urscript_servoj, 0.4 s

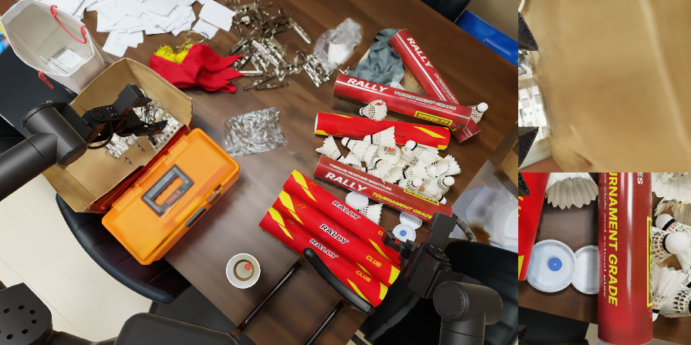R joints -3 -56 1 -99 -89 67 -35, 426 -435 77, 37 -3 -93, -7 -100 1, 108. L joints -49 67 -67 -92 57 32 -9, 538 353 93, 56 -27 -78, -55 -83 -11, 73. Camera 247 -62 1169, 20 7 -98, 33 -94 0
servoj([-0.0587, -0.9762, 0.0239, -1.7260, -1.5463, 1.1683, -0.6050]) # right
rq_move(0) # right
servoj([-0.8507, 1.1712, -1.1715, -1.6010, 1.0030, 0.5569, -0.1549]) # left
rq_move(83) # left

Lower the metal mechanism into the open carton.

rq_move(2) # right
servoj([-0.8318, 1.1390, -1.1842, -1.5482, 0.9789, 0.5157, -0.1635]) # left
rq_move(131) # left
